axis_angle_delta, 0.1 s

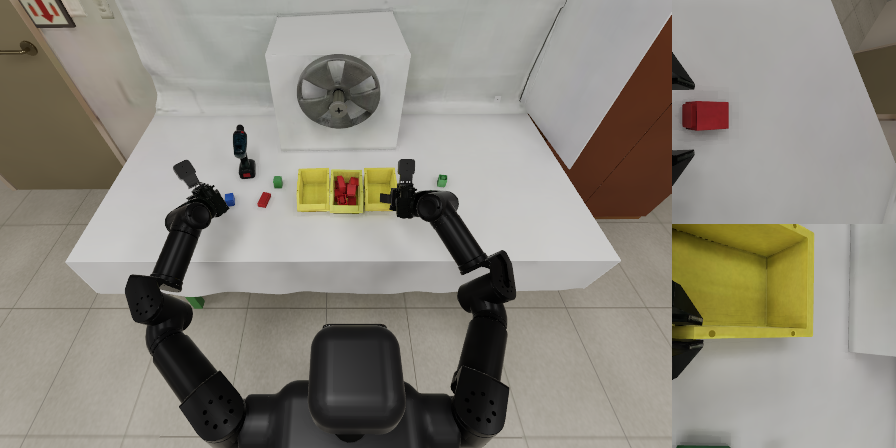R 714 -201 69, 77 -3 -64, -4 -100 0, 10. L 687 506 79, 54 58 -61, 73 -69 0, 46. Camera -94 18 923, 62 0 -78, -1 -100 -1

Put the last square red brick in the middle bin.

right position: 0.0 0.0 0.0; rotation: -0.67 0.68 0.30 0.1; gripper: 0.0
left position: -0.1 0.2 -0.3; rotation: -0.85 0.18 0.49 0.7; gripper: 4.7
